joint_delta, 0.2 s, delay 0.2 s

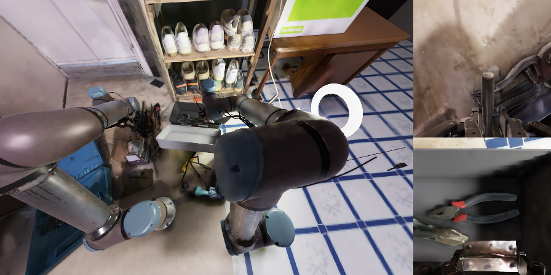R joints 104 -64 98 -128 -92 -160, 580 19 93, 7 0 -100, -8 -100 0, 72. L joints 110 -61 97 -126 -90 140, 537 603 60, -1 1 -100, 87 -49 -1, 31. Camera 77 -3 770, 47 5 -88, 5 -100 -3

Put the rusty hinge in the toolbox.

R500532518452500500460 L501512506483500501500
